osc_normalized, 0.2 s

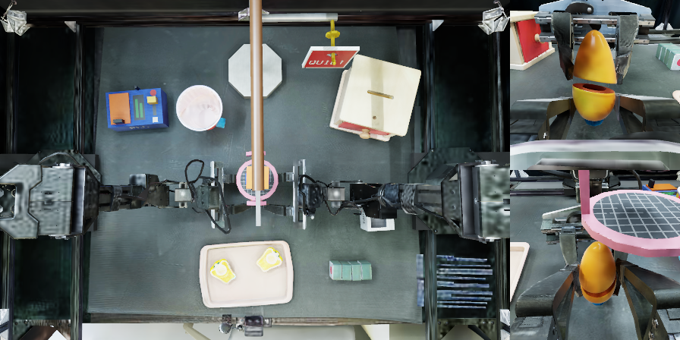R -4 -9 84, 1 98 -18, 100 0 1, 35. L -4 -6 49, 1 -98 -18, -100 0 0, 33. Camera 19 -3 861, 4 0 -100, 0 -100 0

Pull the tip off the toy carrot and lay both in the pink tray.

[-0.040, -0.070, 0.018, 0.011, -0.001, 0.002, 1.00, -0.043, 0.082, -0.013, 0.005, -0.001, 0.003, 0.98]
